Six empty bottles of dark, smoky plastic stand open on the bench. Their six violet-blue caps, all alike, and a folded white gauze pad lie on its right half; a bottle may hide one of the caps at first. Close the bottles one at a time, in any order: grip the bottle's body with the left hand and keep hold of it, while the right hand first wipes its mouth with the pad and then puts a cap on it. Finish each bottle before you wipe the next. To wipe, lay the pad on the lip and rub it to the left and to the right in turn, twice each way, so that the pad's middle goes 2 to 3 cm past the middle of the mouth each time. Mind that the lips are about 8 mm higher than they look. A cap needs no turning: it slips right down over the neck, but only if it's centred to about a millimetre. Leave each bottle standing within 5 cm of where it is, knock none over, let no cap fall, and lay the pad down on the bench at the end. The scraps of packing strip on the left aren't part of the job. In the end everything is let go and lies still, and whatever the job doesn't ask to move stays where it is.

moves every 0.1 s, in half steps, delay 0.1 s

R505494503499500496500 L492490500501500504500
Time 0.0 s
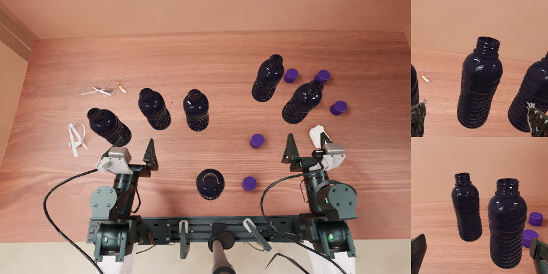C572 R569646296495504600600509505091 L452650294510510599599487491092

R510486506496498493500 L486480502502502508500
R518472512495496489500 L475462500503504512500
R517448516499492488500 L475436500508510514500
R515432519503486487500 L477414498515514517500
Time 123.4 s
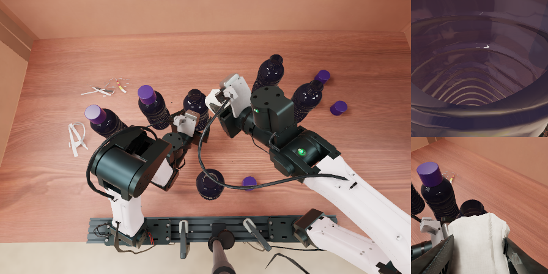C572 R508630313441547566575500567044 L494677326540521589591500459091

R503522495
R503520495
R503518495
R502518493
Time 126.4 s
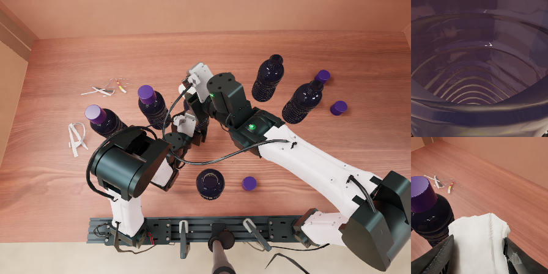C572 R488637326442547567575499566043 L494677325540521589591500459076

R469496508
R494494508
R514492505
R534492505
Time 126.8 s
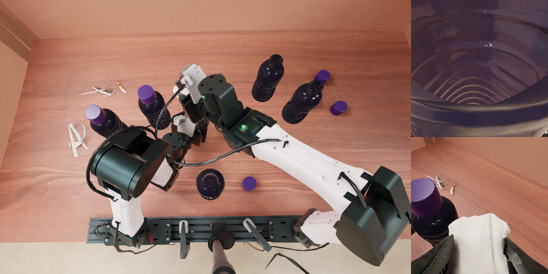C572 R486638326442547566575499566043 L494677325540521589591500459076

R551494505501498502500
R566494506
R570498507
R557502504
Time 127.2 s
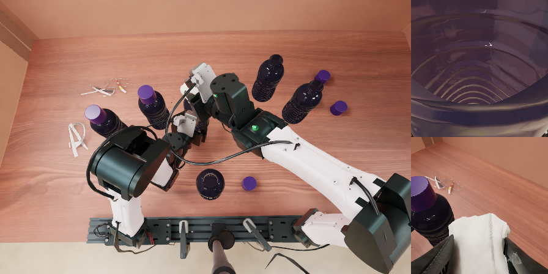C572 R495637326442546567576501565043 L494677325540521589591500459076

R542502502
R509498502
R487492505
R464490505502498499500
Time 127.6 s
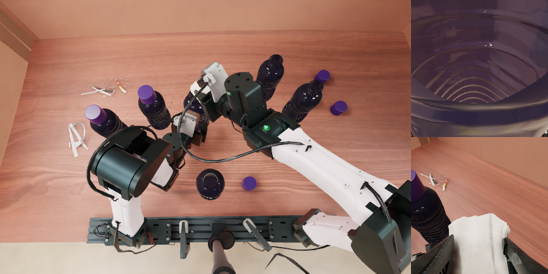C572 R498638327442546567576501565043 L494677325540521589591500459076

R446490508
R434492507
R434494507
R448496507
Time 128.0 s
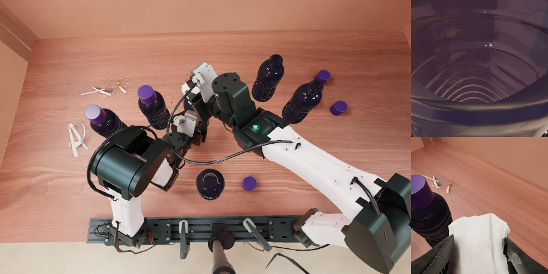C572 R489637326441546566575499567043 L494677326540521589591500459076

R461498508
R490496509
R512494507500500500500
R533492506
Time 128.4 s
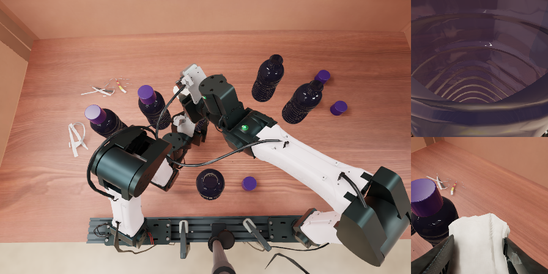C572 R486638326442547566575499566043 L494677326540521589591500459076

R551494505
R567494505
R572498506
R557502506
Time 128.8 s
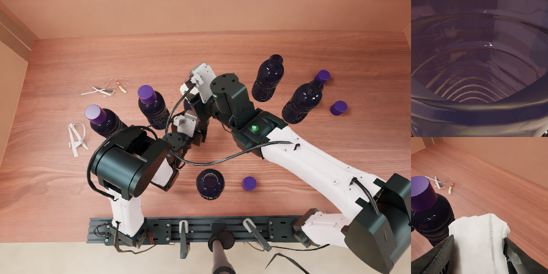C572 R495637326442546567576500565043 L494677325540521589591500459076

R542502502
R523474502502494499500
R514442505502494501500
R527436483502496499500
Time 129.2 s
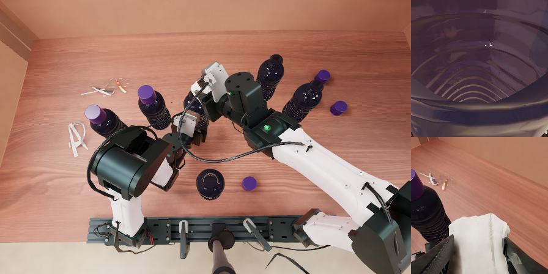C572 R499638326443549566576501565043 L494677325540521589591500459076

R541430467504496501500
R537434474509496504500
R540454471507498504500
R544490464
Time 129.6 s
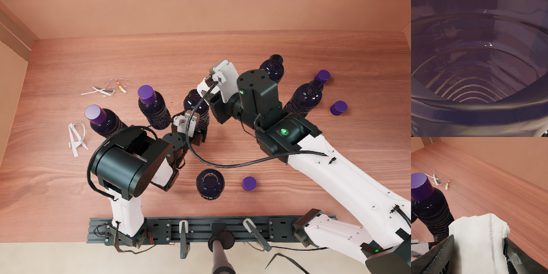C572 R504628321442546567575500566043 L494677326540521589591500459076

R557524466
R562536478
R559544487504496499500
R552554493
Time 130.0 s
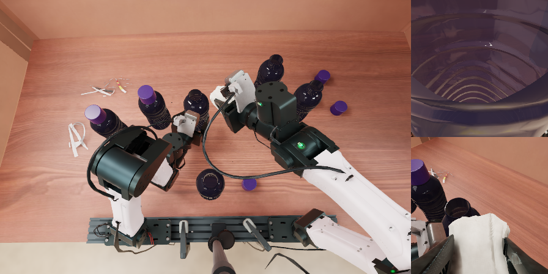C572 R513633317443547567577501564043 L494677326540521589591500459076

R547558498502494499500
R546560501
R546562501500496500500
R546564501
